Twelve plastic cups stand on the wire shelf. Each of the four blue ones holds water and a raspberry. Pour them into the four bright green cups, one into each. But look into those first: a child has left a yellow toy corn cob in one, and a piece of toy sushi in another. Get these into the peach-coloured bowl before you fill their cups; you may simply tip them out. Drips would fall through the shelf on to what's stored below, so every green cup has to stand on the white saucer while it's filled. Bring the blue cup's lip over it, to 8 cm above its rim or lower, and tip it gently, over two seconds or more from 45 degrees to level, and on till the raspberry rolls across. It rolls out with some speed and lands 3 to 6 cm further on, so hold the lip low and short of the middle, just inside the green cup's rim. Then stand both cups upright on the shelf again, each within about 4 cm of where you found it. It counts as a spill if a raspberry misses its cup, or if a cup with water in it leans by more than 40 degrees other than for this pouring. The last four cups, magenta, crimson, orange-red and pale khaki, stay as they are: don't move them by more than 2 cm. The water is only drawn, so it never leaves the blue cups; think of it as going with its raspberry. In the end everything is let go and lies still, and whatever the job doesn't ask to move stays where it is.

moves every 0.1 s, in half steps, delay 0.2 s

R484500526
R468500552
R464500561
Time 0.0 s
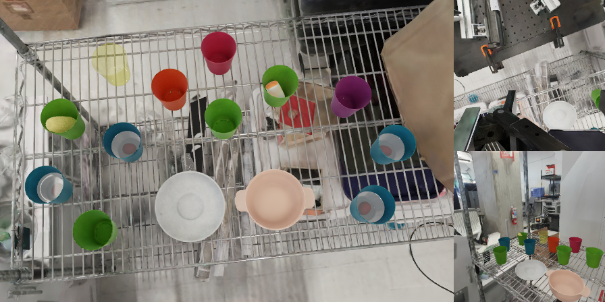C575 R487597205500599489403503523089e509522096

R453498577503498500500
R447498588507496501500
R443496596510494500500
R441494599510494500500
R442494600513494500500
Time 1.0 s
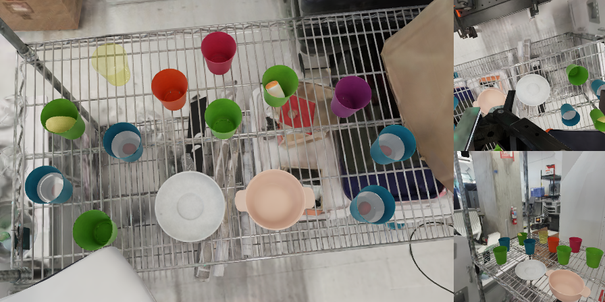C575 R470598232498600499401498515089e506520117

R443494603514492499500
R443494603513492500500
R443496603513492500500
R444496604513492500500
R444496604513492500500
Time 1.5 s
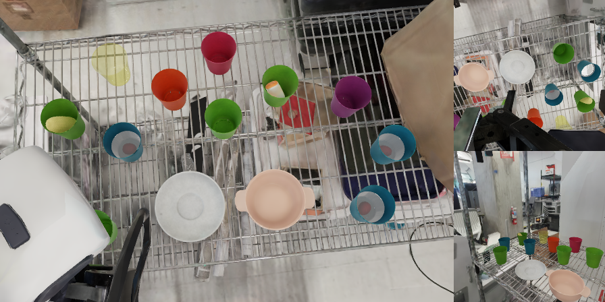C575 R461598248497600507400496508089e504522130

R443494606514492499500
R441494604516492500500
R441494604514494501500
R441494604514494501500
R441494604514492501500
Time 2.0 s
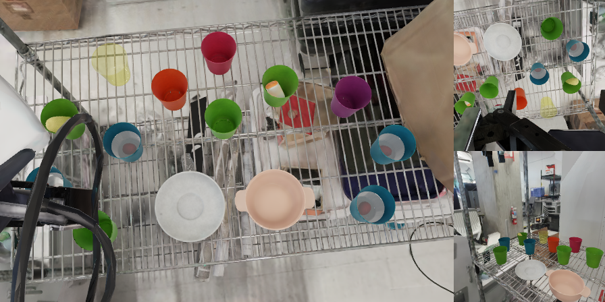C575 R453598262496599514400496502089e502525141

R441496604514492501500
R440496606514492501500
R440496606514492501500
R442494607514492501500
R440496609514492501500
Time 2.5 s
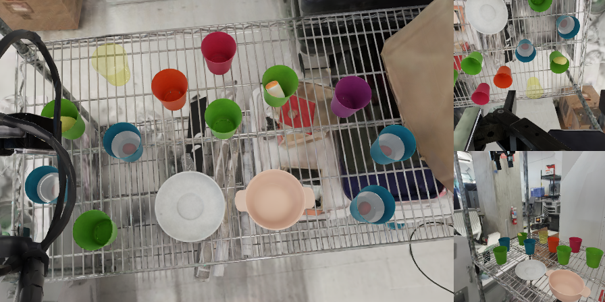C575 R443598277494597522400495496089e499531154

R440498609516490503500
R440500609516490503500
R442512607516488503500
R444524604517488501500
R448532602517488501500
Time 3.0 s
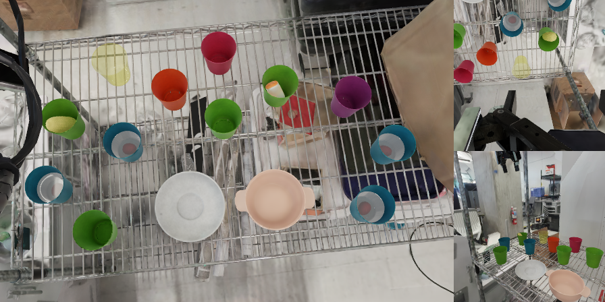C575 R433599294491595530401494491089e493541167

R452546595516488500500
R457558588517488498500
R462562582518488499500
R466572573518488499500
R474576564518486499500
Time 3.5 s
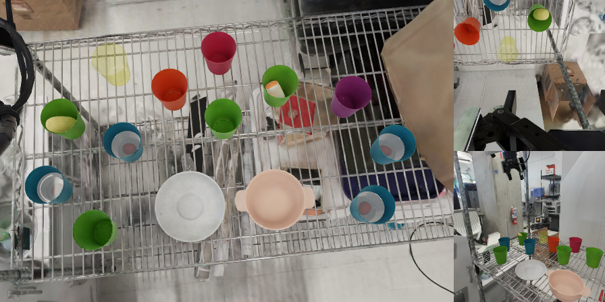C575 R425607307488593536401493485089e489552176

R477576556518486499500
R481580549518488497500
R484582541518488497500
R487586536518488497500
R490588528517486498500
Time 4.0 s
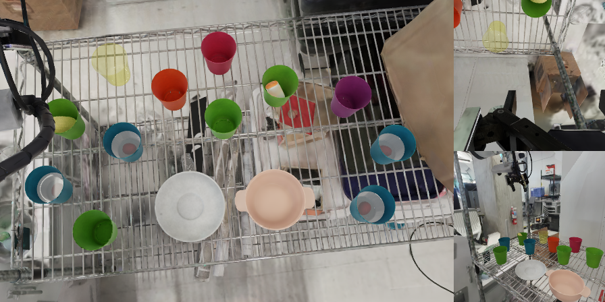C575 R419624317484589543403493478089e487563183

R494592523517486498500
R496590517517488498500
R499592514517488498500
R500592513518488497500
R501590511517488495500
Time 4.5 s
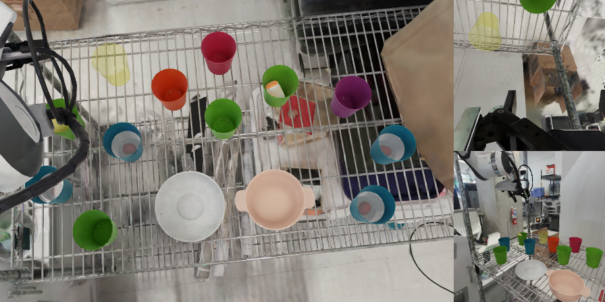C575 R417642321479584550404494471089e486570186

R501592508515486497500
R499590507515486497500
R499584507517488498500
R502562507514490499500
R501552506513492497500
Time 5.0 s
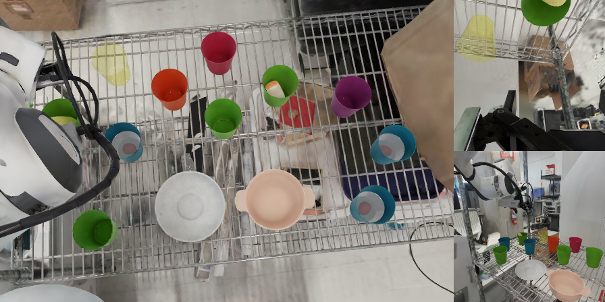C575 R416660322476580555406496465089e485577189

R501542506511492496500
R501534506511492496500
R499530504511492496500
R499526507510492498500
R499522507508494496500
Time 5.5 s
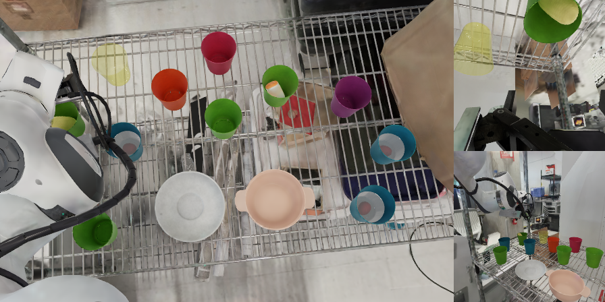C575 R416670322474577558408497462089e485583190

R499518507508494496500
R501516508508494496500
R500514510508494496500
R500514510508496496500
R498508512508496496500
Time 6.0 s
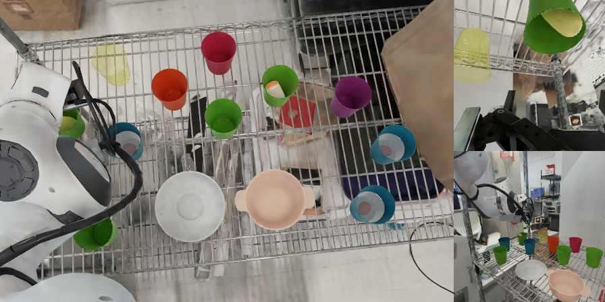C575 R416674322472576558408497460089e485586191

R500502513508496496500
R498498512507496498500
R498496512507496498500
R498494512505496497500
R498496512505498497500
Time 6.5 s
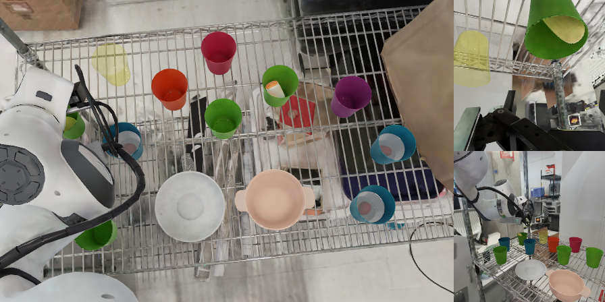C575 R416676322472576559408498460089e484587191

R500496510505498497500
R499500507
hold
hold
hold
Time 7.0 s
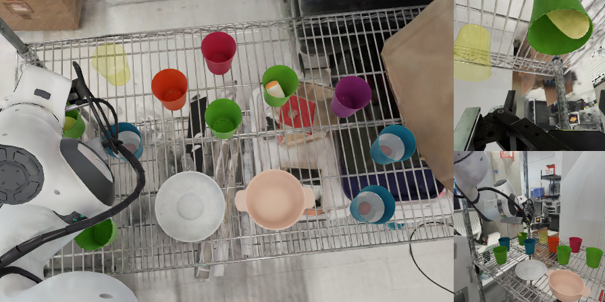C575 R416675323472575560409500459089e484588191

hold
hold
hold
R503526484
R502552468
R501552467
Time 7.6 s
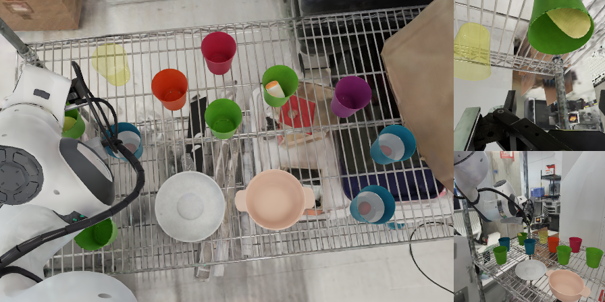C575 R416675323473574561409501458089e484589191

R501564470
R504566480
R506572487
R505576494
R501560498
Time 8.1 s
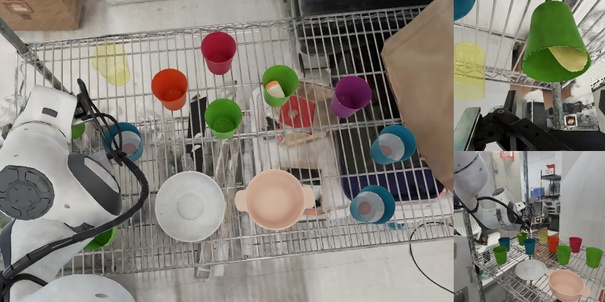C575 R416686320472575561410502457089e482593191

R497540503499504504500
R497518507499504504500
R497504507499504504500
R498496506499504504500
R497496503
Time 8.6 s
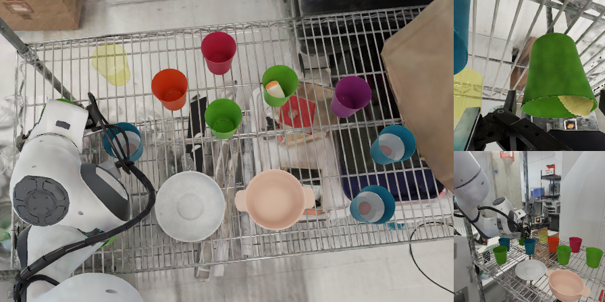C575 R417695319472575560410502457089e482600191

hold
hold
hold
hold
R500502497499502502460
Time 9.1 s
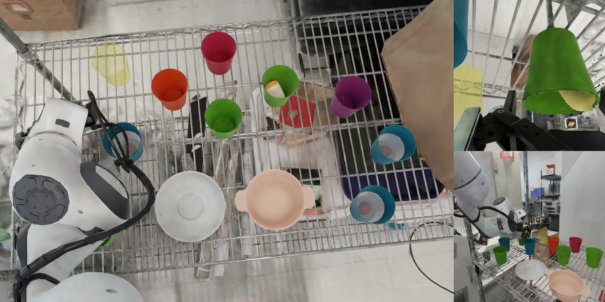C575 R416695319472574561409501458089e482600191

R501502498499502502460
R501500498500502500460
R500500500500500500460
R501500498500500500460
R501500498500500500460
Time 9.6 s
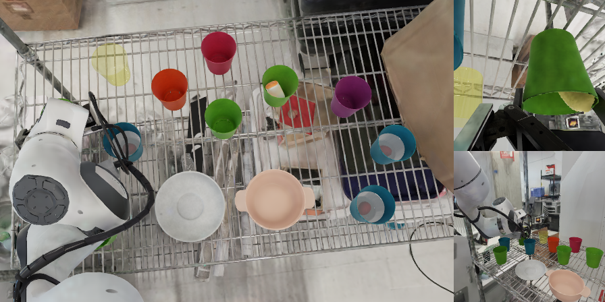C575 R416695319472574561409500459074e482600191

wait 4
R501474498
R501448498
R512408494499492494490
R524374489498484490490
R554364474497476485490
R581368460494470479490
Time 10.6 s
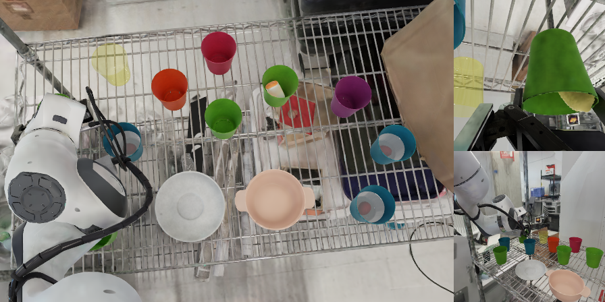C575 R416687321471573562409500458074e484595191

R600398447492470478490
R604426435492470478490
R596450429492472481490
R593468426492472481490
R592476428494472482490
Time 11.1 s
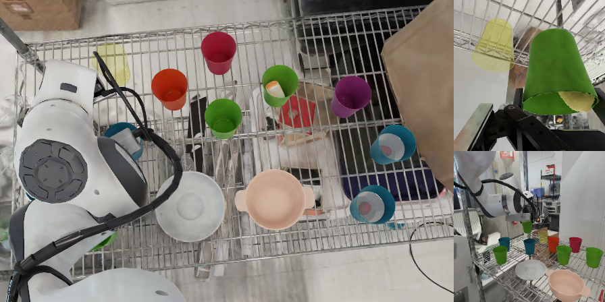C575 R431668320469575558416506447074e497577191

R591480432495472481490
R594482435497472482490
R596484436497472482490
R594484438497472482490
R596484439497474482490
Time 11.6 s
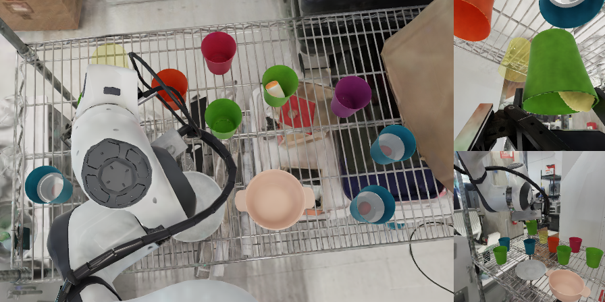C575 R446667314467578553423510437074e511568189

R596484442499474482490
R592484443499474482490
R592484443499472482490
R594484445498472483490
R592482446498472483490
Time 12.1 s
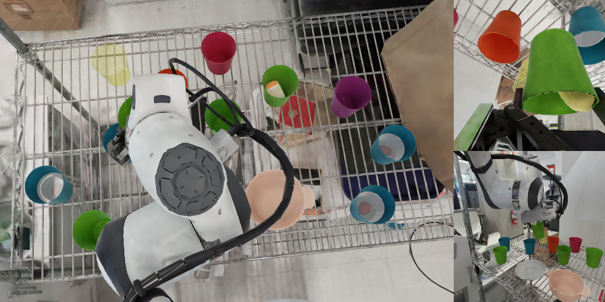C575 R465667308466581548433515428074e528564185

R595482446499474482490
R594484447499474482490
R591484448499474482490
R591484448499472482490
R593482449501472483490
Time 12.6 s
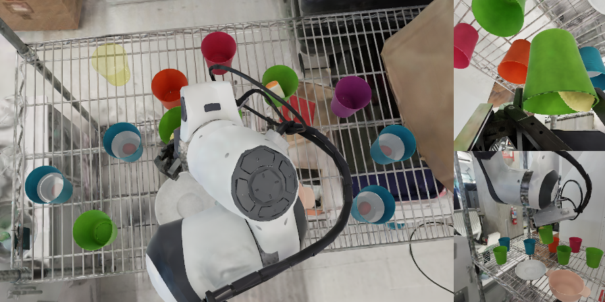C575 R481667303466583544442518420074e540562180

R592482451501474483490
R593484452501474483490
R592486453501474483490
R591486455501474483490
R591486458501474483490
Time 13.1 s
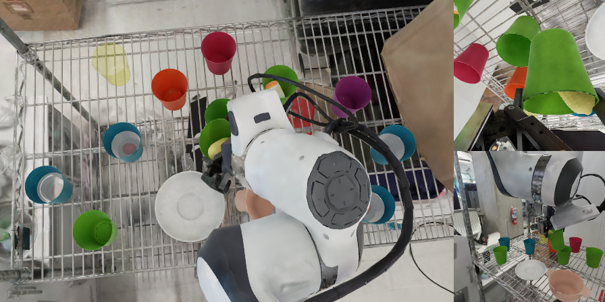C575 R500667296467586539455521413074e552561172

R591488458501472483490
R590488459501472483490
R590492459501472486490
R587496462501474486490
R580498465503476487490
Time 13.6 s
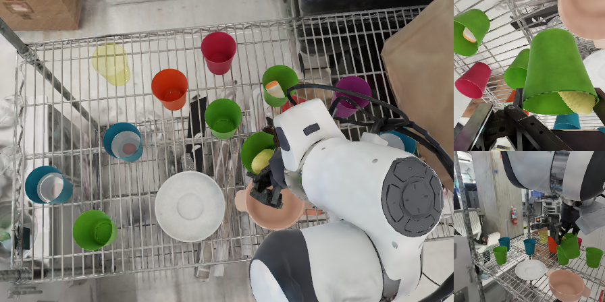C575 R518667290469589534468524408074e560560165

R558498473502480488490
R545504477502480491490
R534508481502482491490
R530510486502482491490
R529508487502484491490
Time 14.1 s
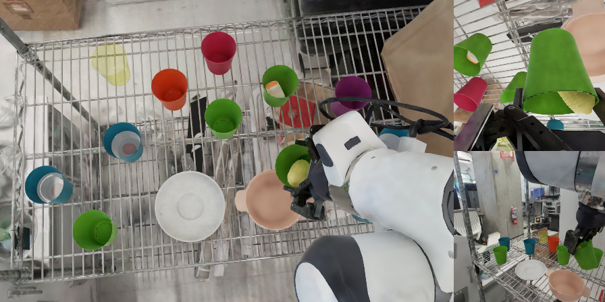C575 R529669286470590531476525406074e565561161

R528506491502486491490
R526504493502488491490
R528504494502490491490
R529504496502490491490
R529504496502490491490
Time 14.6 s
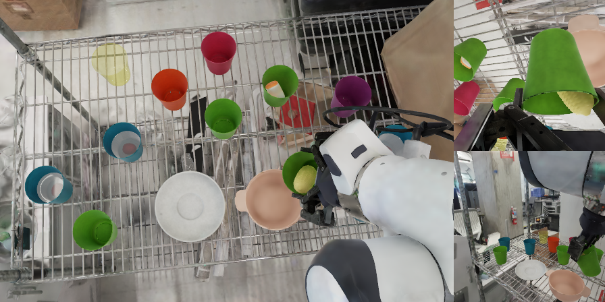C575 R532671284470591530482525405074e567562160

R528502497502490491490
R524500499501492493490
R520498501501492493490
R519496502502494494490
R517494504502494494490
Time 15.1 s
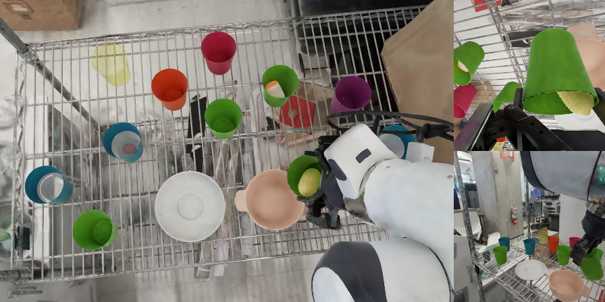C575 R534673283470591529484525405074e568563159

R516494503502494494490
R516492503502494494490
R513494503502494494490
R509494502
R503494500
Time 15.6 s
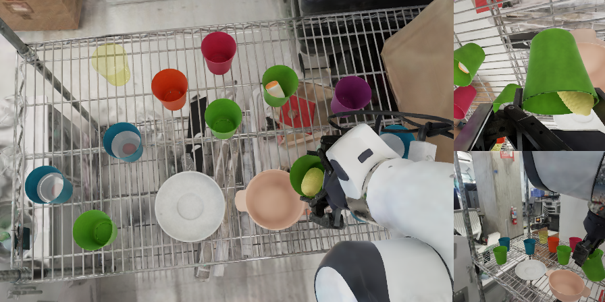C575 R536673283471591529487526404074e568563159

R498496499
R496496499
R496498499
hold
hold
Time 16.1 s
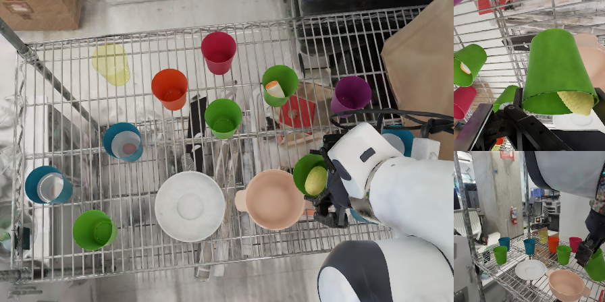C575 R537672283472591529488527404074e568563159

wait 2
R501504498503498490490
R503510500508496478490
R506514499511494465490
R507516501514496454490
R507514498514496447490
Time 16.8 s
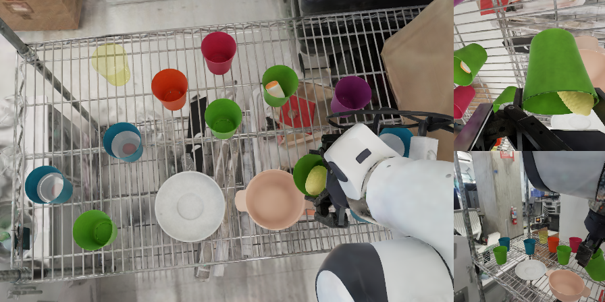C575 R537674284476592530494530405074e565562161

R508506499515496443490
R510498498517498441490
R513492497518498443490
R511488496520498444490
R508486496520498447490
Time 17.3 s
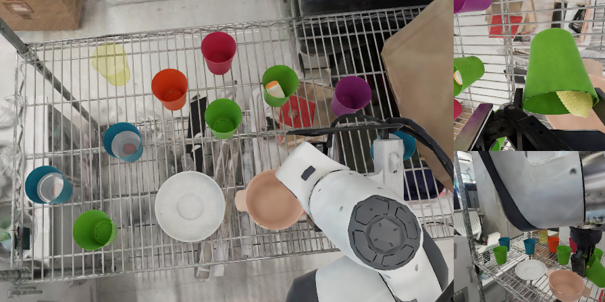C575 R537681284502593536509535407074e553557168

R505486497520500450490
R503488497519500451490
R504492498522502451490
R501494498523504452490
R498496499527504455490
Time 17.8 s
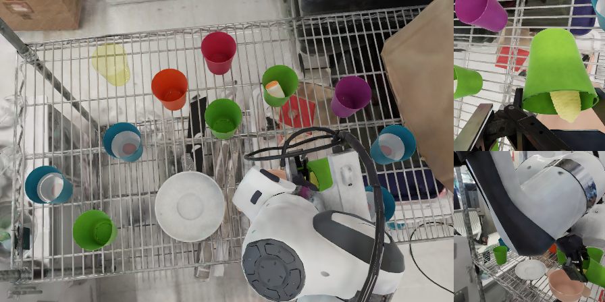C575 R538684284532583545527538411074e535552175

R497500495526504459490
R493500492523502462490
R492500491521502465490
R491498492521502468490
R491496492520502470490
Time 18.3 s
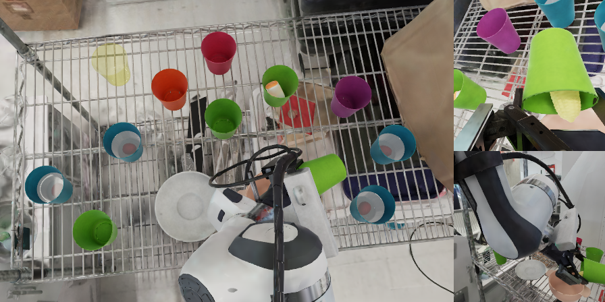C575 R538685284554563555538540417074e525553179

R489496491517500473490
R489496491516500474490
R492496491517500475490
R492498491516500477490
R492500491515500479490
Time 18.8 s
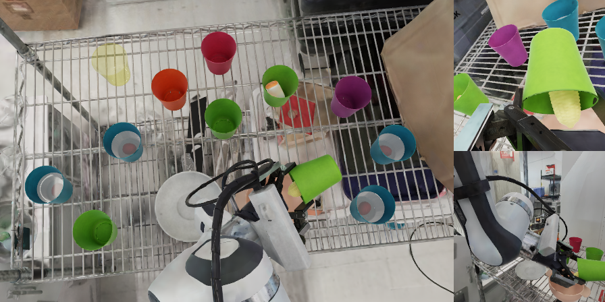C575 R536685283566546560546539420074e517556183

R491500492514500480490
R494500495511500486490
R497498497508498493490
R500498500507498498490
R503496503
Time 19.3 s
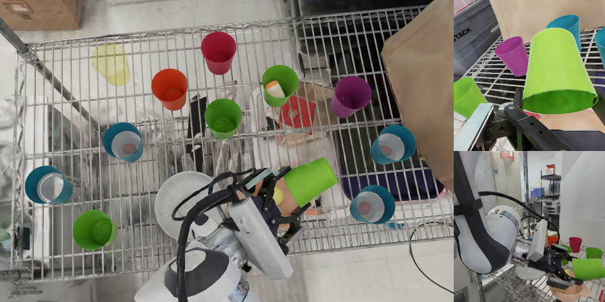C575 R535685282571532563552537423074e512560185

R504496501
hold
hold
R496500499
R496500499
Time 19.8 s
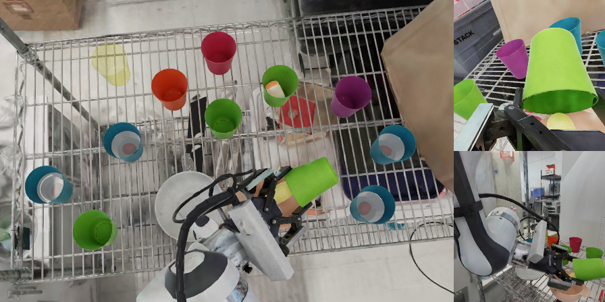C575 R536685282571530563552538424074e511561186

hold
hold
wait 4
R513492503497500503490
R526484509496502505490
R540474517493502515490
